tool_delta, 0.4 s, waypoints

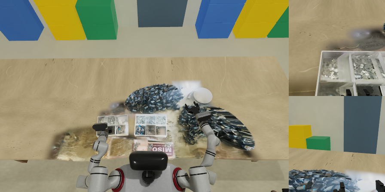R 333 1136 625, -27 25 93, 96 -3 29, 63. L -311 1279 490, -9 77 63, 100 5 9, 27. Camera 1317, -1 85 53, 100 1 0

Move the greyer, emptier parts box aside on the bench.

L501499511500500500499
